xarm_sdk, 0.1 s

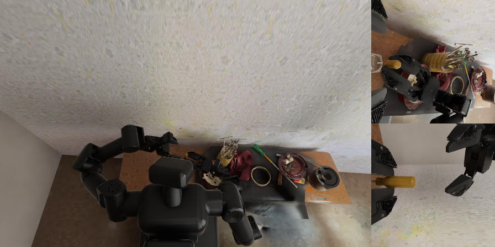R 323 -54 215, 41 91 6, 91 -41 -2, 20. L 328 -17 307, 12 -70 -71, -98 -18 0, 82. Camera -125 -49 1398, 51 0 -86, 0 -100 0
right.set_servo_cartesian([323.3, -54.2, 214.7, -20.3, -86.1, -93.9])
right.set_gripper_position(203)
left.set_servo_cartesian([327.6, -16.5, 306.6, 179.7, -45.0, -79.5])
left.set_gripper_position(850)

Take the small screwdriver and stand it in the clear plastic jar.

right.set_servo_cartesian([323.0, -53.2, 214.1, -21.8, -86.0, -92.4])
right.set_gripper_position(0)
left.set_servo_cartesian([327.5, -16.7, 306.7, 179.6, -45.0, -79.4])
left.set_gripper_position(808)
